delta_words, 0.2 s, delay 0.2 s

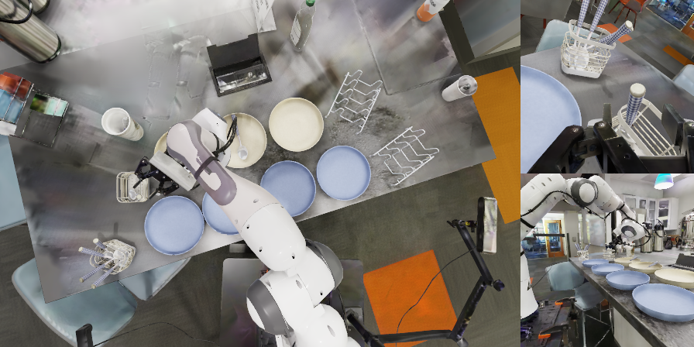R -322 838 23, -71 34 -62, -71 -41 58, 54. Camera 988, 6 99 9, 100 -6 0

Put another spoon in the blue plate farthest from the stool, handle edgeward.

R left 21 down 11 near 21 tipaway 1 cw 2 tipleft 1 close 1
